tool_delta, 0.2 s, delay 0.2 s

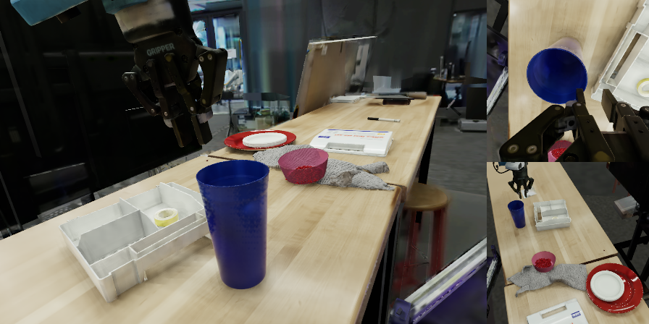R -68 71 332, 15 99 7, -91 11 41, 27. Camera 268, -3 32 95, 100 8 0

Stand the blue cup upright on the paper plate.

R499498501501500500499
